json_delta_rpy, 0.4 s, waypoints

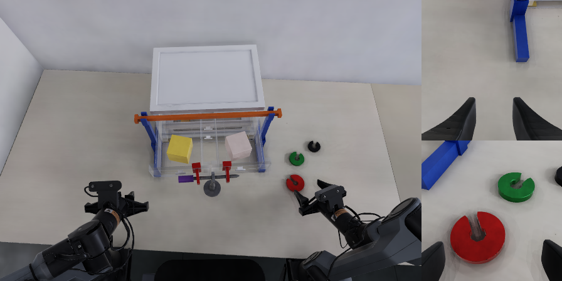R 256 -324 41, 74 38 -56, 44 -90 -3, 84. L 174 249 157, 60 3 -80, 7 -100 2, 31. Camera 10 -6 937, 41 2 -91, 5 -100 0

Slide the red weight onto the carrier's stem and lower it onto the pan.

{"right": {"position": {"x": -10.8, "y": 1.2, "z": -2.6}, "rotation": {"roll": 0.8, "pitch": -2.1, "yaw": 2.7}}, "left": {"position": {"x": -0.1, "y": 0.1, "z": 0.0}, "grip": 0.32}}
